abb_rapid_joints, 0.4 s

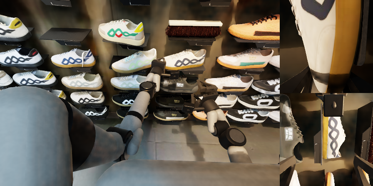R joints 32 21 7 -130 -76 -16 -4, 517 -180 174, 96 27 -1, 0 0 100, 88. L joints -8 -13 -13 -72 -96 -5 4, 708 -38 186, 94 -35 -1, -2 -2 -100, 38. Torso joints 436. Base. Camera 65 63 622, 68 2 -73, 3 -100 0
T_ROB_R: MoveAbsJ [32.0,21.3,6.8,-130.0,-75.8,-15.6,-4.0], vmax, fine, tool0;
T_ROB_R: g_MoveTo 88.3;
T_ROB_L: MoveAbsJ [-7.7,-13.2,-12.8,-71.8,-96.2,-4.6,4.1], vmax, fine, tool0;
T_ROB_L: g_MoveTo 37.5;
Set_torso [435.6];
Set_base [0.0,0.0,0.0];

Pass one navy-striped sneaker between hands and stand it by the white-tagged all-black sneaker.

T_ROB_R: MoveAbsJ [32.0,21.3,6.9,-130.2,-75.4,-15.4,-5.5], vmax, fine, tool0;
T_ROB_R: g_MoveTo 89.5;
T_ROB_L: MoveAbsJ [-7.7,-13.2,-12.6,-71.8,-96.2,-4.6,4.6], vmax, fine, tool0;
T_ROB_L: g_MoveTo 73.7;
Set_base [-0.1,0.0,0.0];
